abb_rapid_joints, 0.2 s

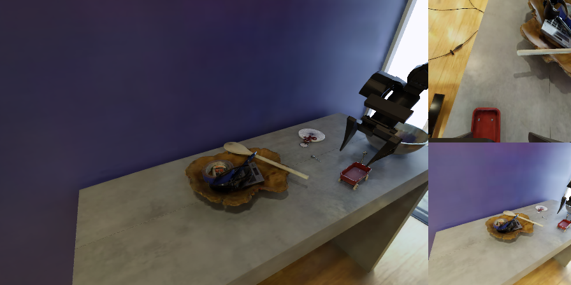R joints 14 113 73 -32 -39 -80, 381 169 94, 7 67 -74, 98 11 19, 74. Camera 149 768 456, 74 -42 -52, -50 -86 -2
MoveAbsJ [13.8,113.2,72.5,-32.1,-39.0,-80.4], vmax, fine, tool0;
g_MoveTo 74.0;

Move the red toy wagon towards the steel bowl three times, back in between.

MoveAbsJ [13.6,112.3,72.8,-32.5,-39.2,-80.0], vmax, fine, tool0;
